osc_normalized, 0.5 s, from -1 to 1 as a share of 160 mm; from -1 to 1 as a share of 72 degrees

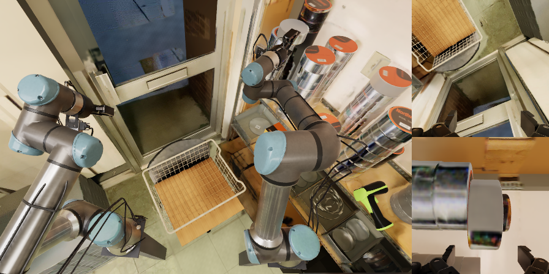R 749 -335 411, 76 -66 0, 0 0 100, 87. L 369 427 314, 47 1 -88, -3 100 0, 88. Camera -119 11 966, 54 1 -84, 6 -100 2

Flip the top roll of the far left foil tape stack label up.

[0.143, -0.105, 0.008, 0.001, -0.001, -0.002, 0.20, 0.000, 0.000, 0.000, 0.000, 0.000, 0.000, -1.00]
